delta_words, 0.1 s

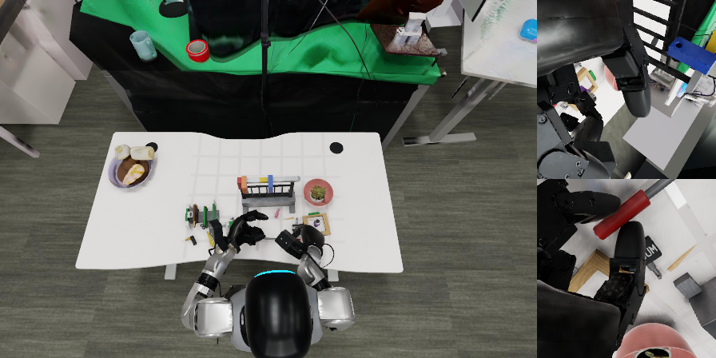R 77 1042 236, -50 86 2, 21 10 97, 13, tips -8 78 125, 2 100 124, -44 50 62. L -32 878 244, 87 -50 -7, -14 -9 -99, 49, tips -16 -57 127, -17 -117 126, -52 -47 58. Camera 1077, -2 91 42, 100 2 0

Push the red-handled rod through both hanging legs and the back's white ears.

R up 3 away 4 tipaway 1 close 13t500500500i500500500 L right 0 open 4t500499500i500501500
